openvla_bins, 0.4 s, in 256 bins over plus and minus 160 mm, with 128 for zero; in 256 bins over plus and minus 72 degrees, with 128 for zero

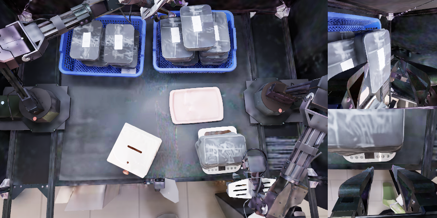R 268 231 797, -3 -18 98, 100 -8 2, 31. L 49 -346 784, 82 -12 57, 54 -17 -82, 59. Camera 952, 1 -20 -98

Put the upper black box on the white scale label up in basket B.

128 128 128 128 128 128 128 128 129 128 128 128 128 255
